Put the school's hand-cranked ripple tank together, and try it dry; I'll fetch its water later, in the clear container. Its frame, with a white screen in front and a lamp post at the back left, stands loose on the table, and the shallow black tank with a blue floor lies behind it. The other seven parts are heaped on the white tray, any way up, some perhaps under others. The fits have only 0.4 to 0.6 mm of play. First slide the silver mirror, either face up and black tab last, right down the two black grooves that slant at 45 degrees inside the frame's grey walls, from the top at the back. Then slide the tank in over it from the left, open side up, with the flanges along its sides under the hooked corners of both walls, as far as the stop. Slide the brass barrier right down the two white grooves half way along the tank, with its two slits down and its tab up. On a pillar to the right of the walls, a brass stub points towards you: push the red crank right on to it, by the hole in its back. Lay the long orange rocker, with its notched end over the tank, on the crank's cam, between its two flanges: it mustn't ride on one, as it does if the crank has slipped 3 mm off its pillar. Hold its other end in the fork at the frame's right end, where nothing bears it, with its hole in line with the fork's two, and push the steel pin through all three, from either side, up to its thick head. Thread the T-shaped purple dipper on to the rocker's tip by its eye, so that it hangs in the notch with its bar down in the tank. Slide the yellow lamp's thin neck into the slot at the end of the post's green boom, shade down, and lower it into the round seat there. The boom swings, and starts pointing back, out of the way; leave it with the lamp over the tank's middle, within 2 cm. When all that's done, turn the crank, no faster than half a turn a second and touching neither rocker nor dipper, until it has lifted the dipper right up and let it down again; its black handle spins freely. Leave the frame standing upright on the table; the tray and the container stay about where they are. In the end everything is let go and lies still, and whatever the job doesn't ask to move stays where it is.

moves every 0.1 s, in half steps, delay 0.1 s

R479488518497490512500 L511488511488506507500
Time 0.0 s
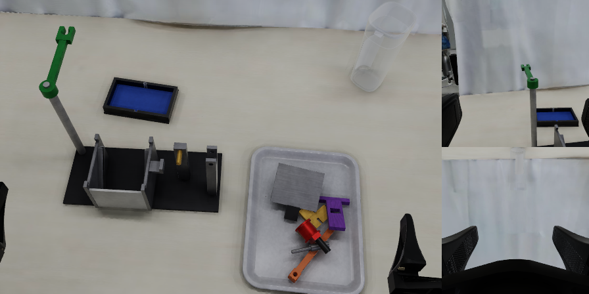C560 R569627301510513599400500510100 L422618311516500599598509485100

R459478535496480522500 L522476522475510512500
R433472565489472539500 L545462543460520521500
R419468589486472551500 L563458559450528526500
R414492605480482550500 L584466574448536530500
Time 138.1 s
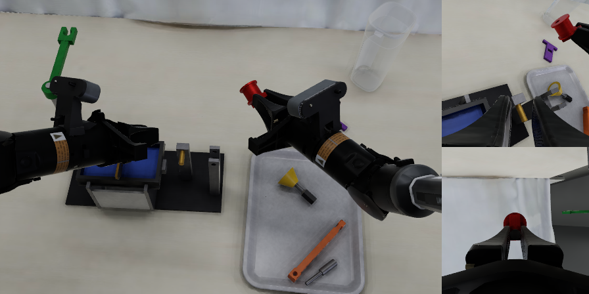C560 R513642358443522579418481446014 L472641338568555548573451452018

R407442467493532541490 L449550388468516476500
R417462444483532537490 L460544421471502468500
R422476430477530536490 L467534456479490465500
R431498409468528533490 L475520488490486471500
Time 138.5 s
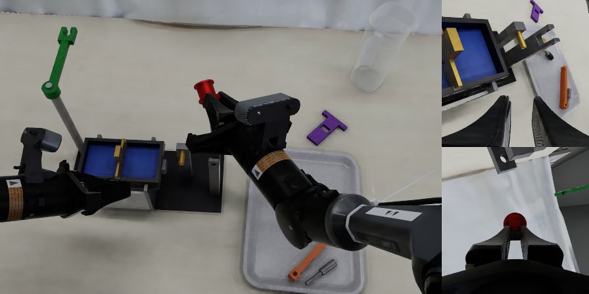C560 R495636351453518586416462462014 L464649321579552533562434458018

R436514393462526529490 L478512506494482476500
R449532380458522525490 L487504509499488486500
R458542373456520521490 L493502509499492492500
R491568414466524527490 L496502506
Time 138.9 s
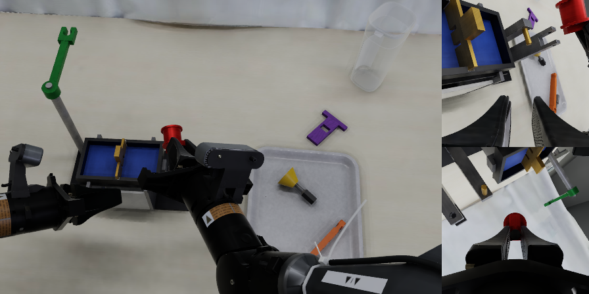C560 R484641331461531587419444483014 L461651320582544537556426464018

R521590456476532532490 L496504506
R534574501490528527490 L496504504
R536552519497522518490 L496504504
R522518522503510510490 L498502504
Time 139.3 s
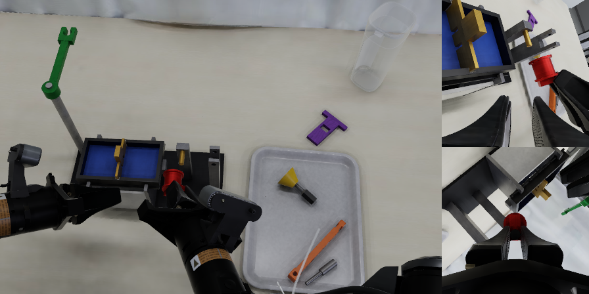C560 R484653323467539586427432503014 L461651320582544537556425465018

R512500521506504506490
R507496513506500502490
R507496510
R507496508
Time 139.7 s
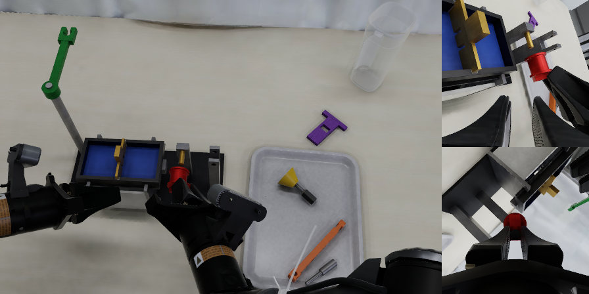C560 R486655325469538587431428507014 L461651321582543538556425466018

R508496505
R508496505
R508498505
R506498506
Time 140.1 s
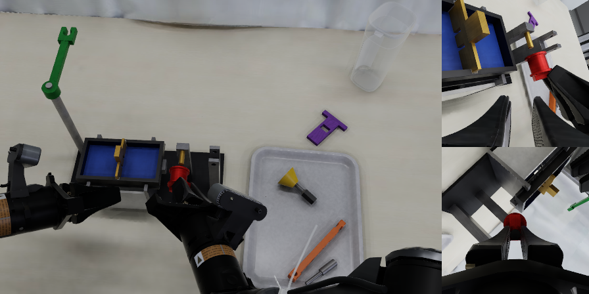C560 R486655325469537587430428506014 L461651321582543538556425466018

R504498504
hold
hold
hold
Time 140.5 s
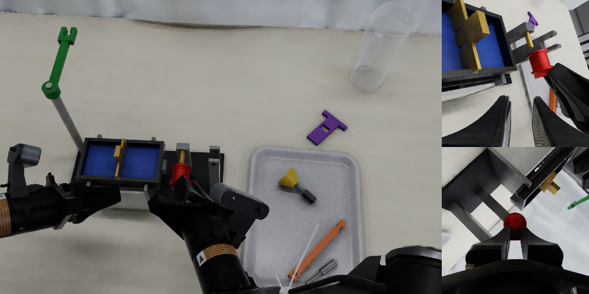C560 R487655326469536588430429505014 L461651321582543538556425466018

hold
R500500502
R498502506
R499502508500500498490
R499502510
R496500506
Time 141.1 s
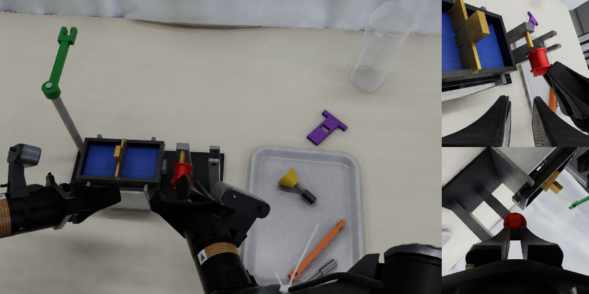C560 R487656327470536588430429505013 L461651321582543538556425466018

R494498504
R492498501
R492498501
R492498501
R492498501
R492498501
R492498501
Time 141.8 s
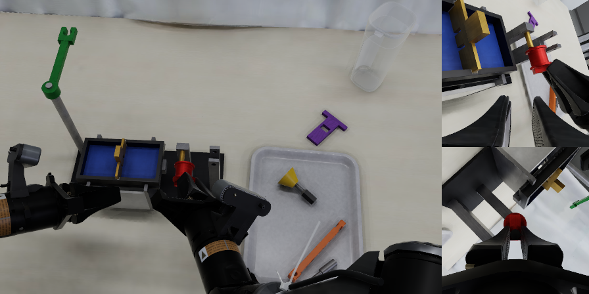C560 R487655328470536588429429505013 L461651321582543538556425466018

R496500500
hold
hold
hold
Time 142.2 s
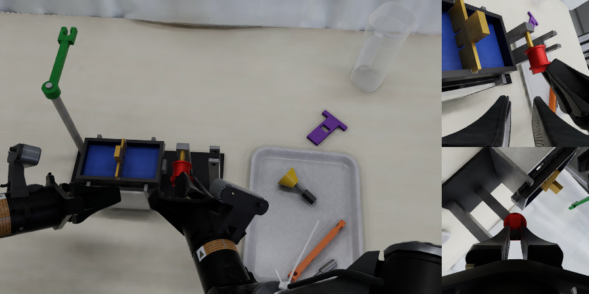C560 R487655328470537588429429505013 L461651321582543538556425466018

hold
R500500502502502500490
R500500506
R501498508
R501496510
R501496512
R501496510
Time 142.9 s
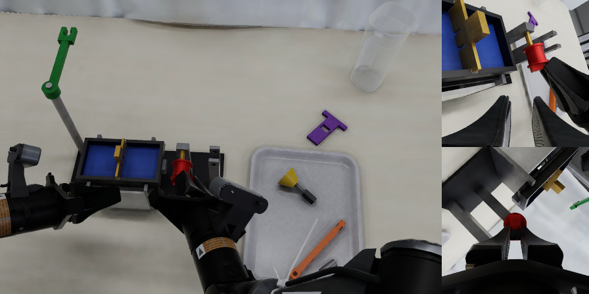C560 R487656329470536588429429505013 L461651321582543538556425466018

R501496512
R501496512
R501498510
R501498508
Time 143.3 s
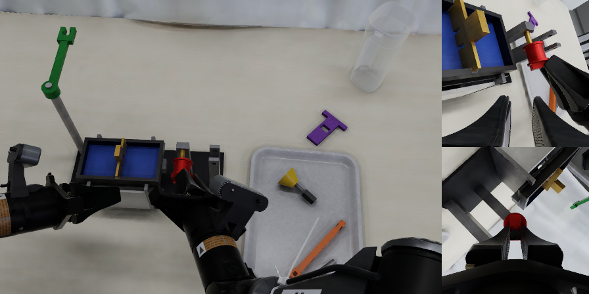C560 R487656329470536588429430505013 L461651321582543538556425466018

R501498508
R501498508
R500498506
R498498504
hold
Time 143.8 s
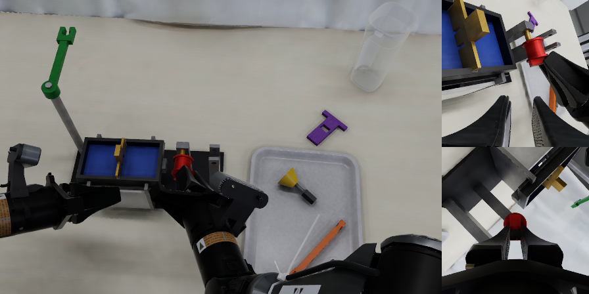C560 R487656330471536589429429505013 L461651321582543538556425466018

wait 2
R500498504
R501498512
R501498518
R500498520500498500490
R499498516
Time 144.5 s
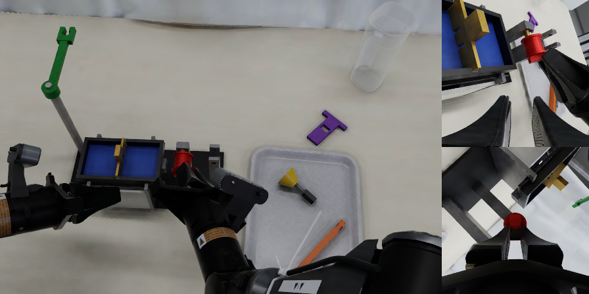C560 R487656332470536588429429505013 L461651321582543538556425466018

R499498514
R499498512
R499498512
R499498508
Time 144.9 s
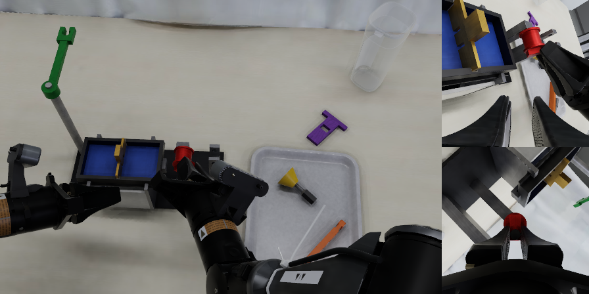C560 R487656334470536588429430505013 L461651321582543538556425466018

hold
hold
R500498504
hold
hold
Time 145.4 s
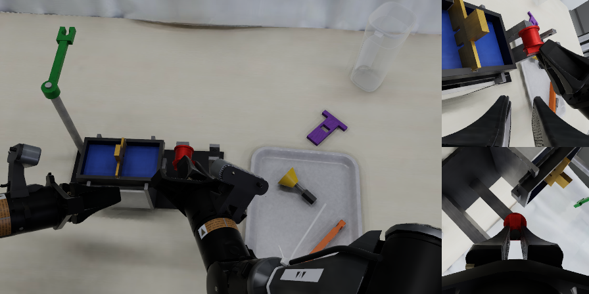C560 R487656335470537588429430505013 L461651321582543538556425466018

hold
hold
R500498500500500502514
R500498500500500502510
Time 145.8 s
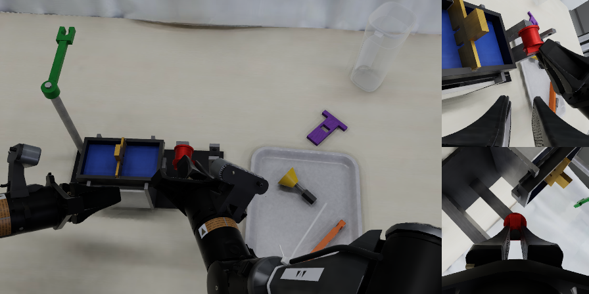C560 R487656335470536588429430505014 L461651321582543538556425466018

R500498500500500502507
R502502498
R502502496
R502502498
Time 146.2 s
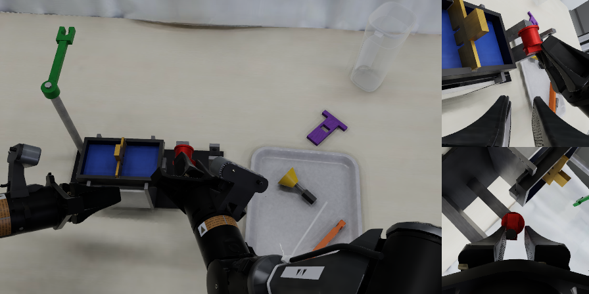C560 R487655336469536588430429504023 L461651321582543538556425466018

hold
R502502498
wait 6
R509492487 L523502492490496495500
R516482477 L545504486481490489500
R521474458 L568516467463480487500
R526470446 L577530452451472486500
R513484461492496505500 L574542444441468492500
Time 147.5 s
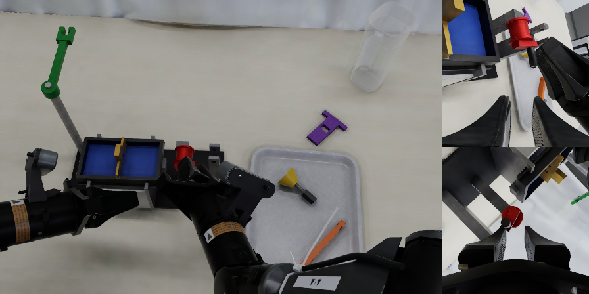C560 R489653331469536588430429504023 L469652317583542537552418477018

R501500482483494509500 L566544445440464497500
R490518495469488514500 L567546439436464501500
R483530493459482517500 L573544430434464503500
R487534489451480516500 L563536429440470505500
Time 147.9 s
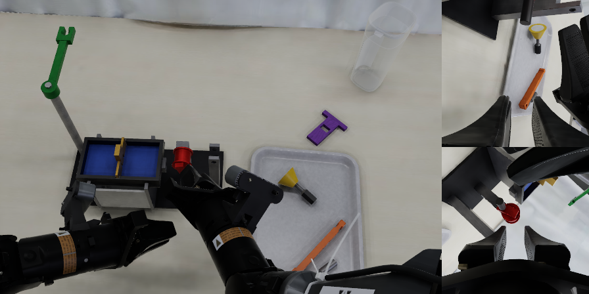C560 R489652328463542583433426508023 L482658307578552535551415515018

R495536482447480512500 L553530428448476506500
R512538477444484506500 L533522439460484505500
R526536474444488502500 L522518450470490506500
R546534470445496494500 L512512471482494505500
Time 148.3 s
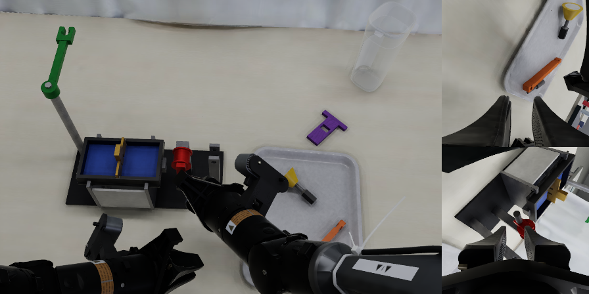C560 R491659325454561564436427524023 L490662296573562529548423542018

R562534469447500486500 L505508484492498505500
R567536459450502480500 L501504492
R566538451450502478500 L502502494
R566540443454504471500 L502502494
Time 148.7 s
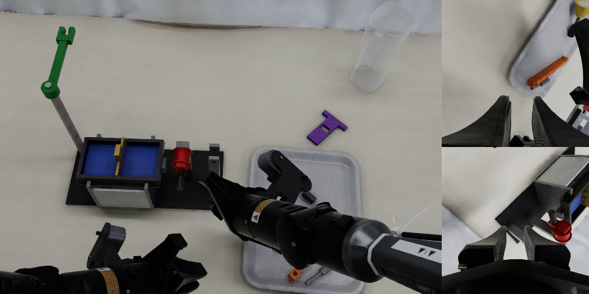C560 R501666319459580543431442544023 L491663294571564528548426548018

R567540439455508467500 L502502496
R576532444461512461500
R584526449465514459500
R593516459471518456500
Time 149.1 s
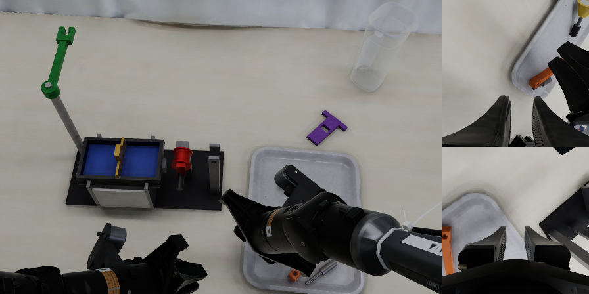C560 R513672309477594523425468557023 L491663293571565527549427548018

R598508464474520454500
R590500475483520457500
R581494482487520463500
R561490489492516473500
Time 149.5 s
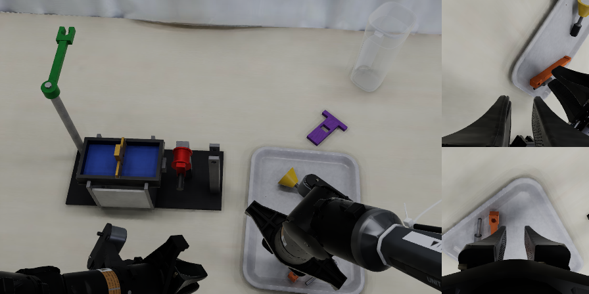C560 R527674303501599512425493566023 L491663293571565527549427548018

R546488494494512478500
R526490498497508486500
R514490499499506492500
R506492500
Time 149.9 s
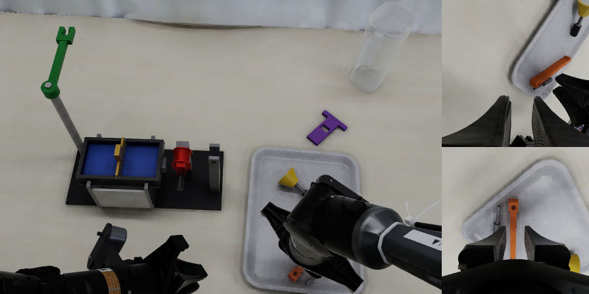C560 R534673302513599510428502570023 L491663293571565527549427548018

R502494500
R502494498
R502494498
R502494498
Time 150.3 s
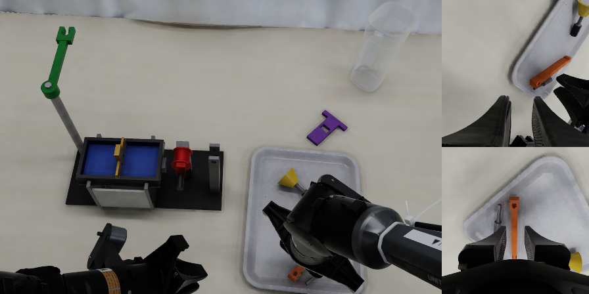C560 R534673303514599510429503571023 L491663293571565527549427547018

R500496498
hold
hold
hold
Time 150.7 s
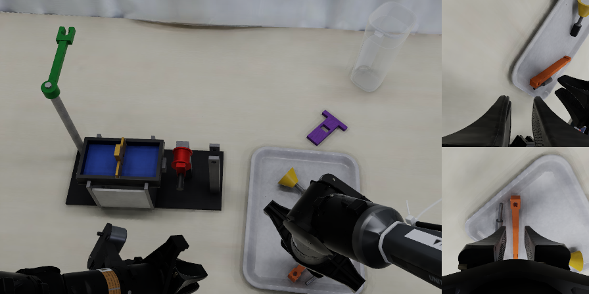C560 R535673302514599509430503571023 L491663293571565527549427547018

R500516502498500502500
R502532504
R502546504
R506558504
R510552499
R512540499
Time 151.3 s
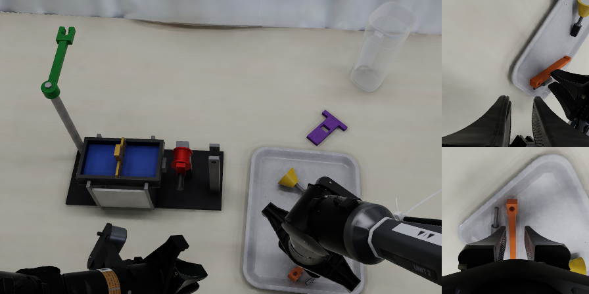C560 R534678303513599509430503571023 L491663293571565527549427547018

R510530497
R510526495
R510520493
R510516493
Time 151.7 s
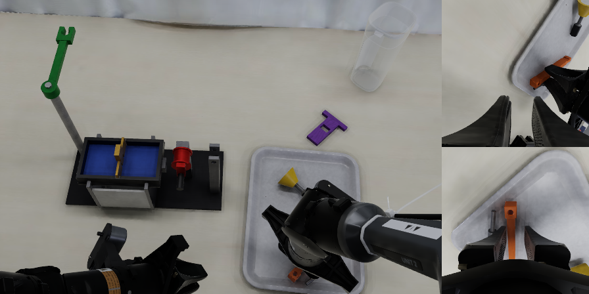C560 R535681304513599510430502571023 L491663293571565527549427547018

R510514493
R510514493
R510514493
R508510493
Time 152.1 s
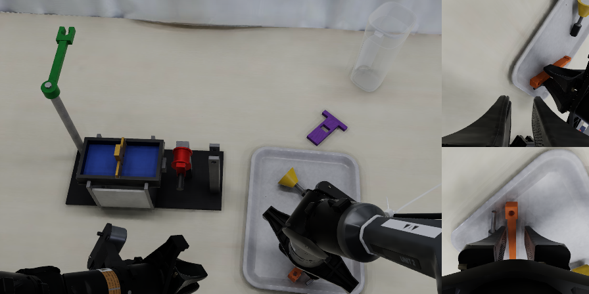C560 R535682304513599509430503571023 L491663293571565527549427547018

R504506496
hold
R500502500500502502476
R500500500500502502476
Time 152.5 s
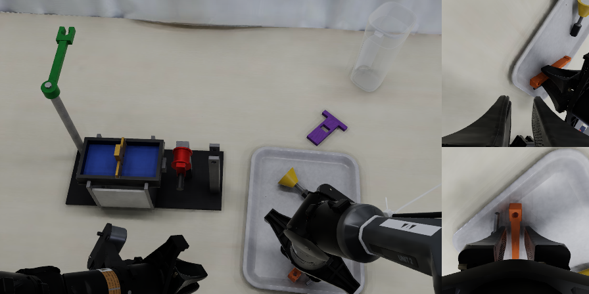C560 R536683303514599509430504571017 L491663293571565527549427547018

R500500500500500500490
R500500500500500500491
R500500500500500500491
R500500500500500500491
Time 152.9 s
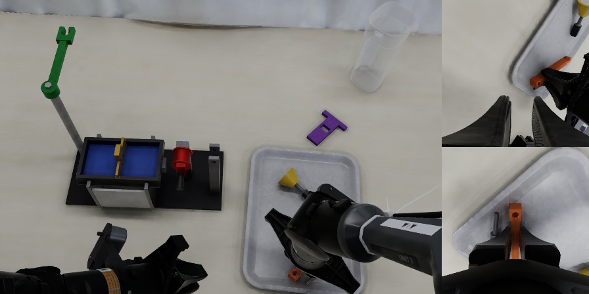C560 R536683303513599509430503571009 L491663293571565527549427547018

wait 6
R500488500 L493494517494490500500
R500478500 L489486533490480503500
R498460500 L478474552482466503500
R496446498 L469466563476458504500
R482446501500488506491 L459458561470452504500
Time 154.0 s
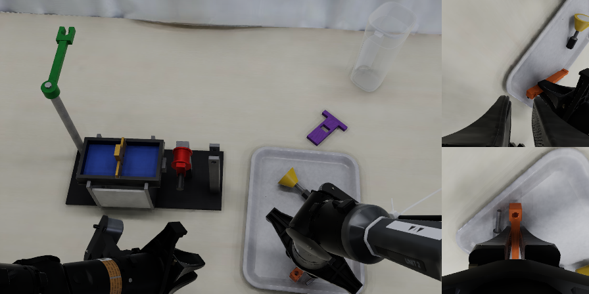C560 R536680303514599508430504571009 L490661298567568531546430555018

R468450504501474510491 L454456554468452502500
R452466506503460516491 L451452540464454501500
R442480508506452520491 L450448532462456499500
R437486511510446521491 L449442518460458495500
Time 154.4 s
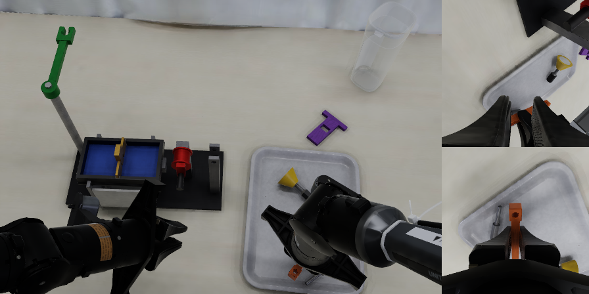C560 R534675303510599509423502564009 L484655306558574535532440573018

R433488513514444521491 L448436506457460493500
R435488511516444521491 L448434504457462491505
R436488509515444519491 L448436506457460489505
R439484511519446519491 L450444522461460489500
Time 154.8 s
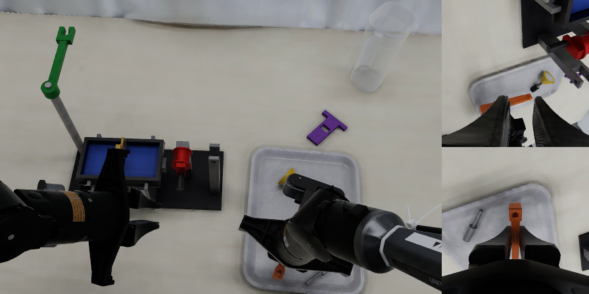C560 R526675304497599513408492539009 L476644309553579531512457589019

R439482511521446518491 L450450534463458487500
R441480513525446516491 L449450544465456483500
R441478515527446514491 L449446546466456481500
R443474516529448514491 L455444546468460474500
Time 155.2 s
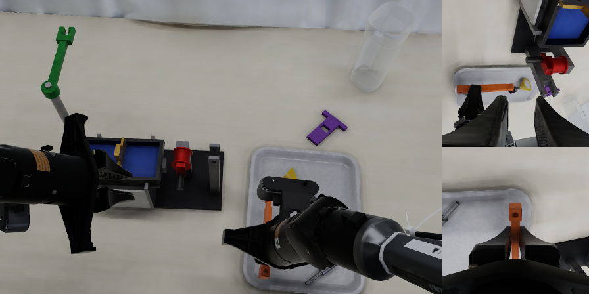C560 R517674305483597520402481506009 L467634316551581528485477596022

R445472518531450514491 L461444543468464470500
R447470520535450511491 L503464534467480464505
R450468522537452509491 L540484525467494458505
R454464524541454507491 L563500515471504460500
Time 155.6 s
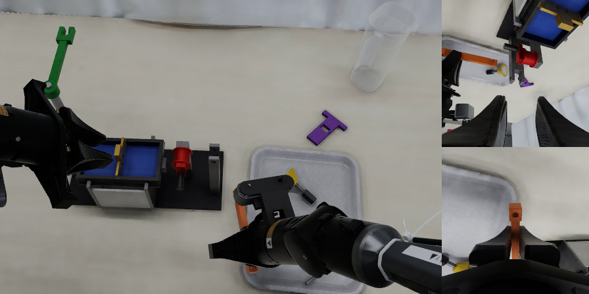C560 R510673308471592527406478476009 L462626324559577525465496594025

R456462523542454505491 L567506511475506462500
R458460523544456505491 L555504508484504471500
R460458525544458503491 L541502509488502477500
R464456527546458500491 L525500506493500487500
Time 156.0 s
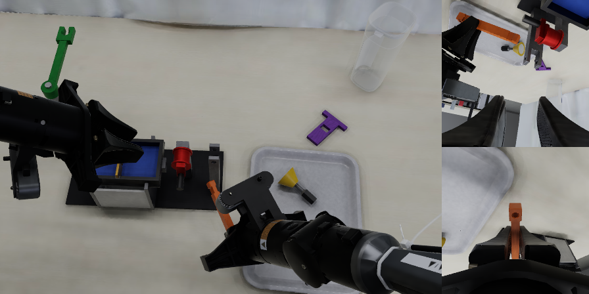C560 R504670311463586536415484450009 L472627326572568515468513594026

R468454529548460496491 L512500503495500492500
R472454528552460494491 L506498500496500494500
R474452528552462492491 L504498500
R478452530551468490491 L504498500
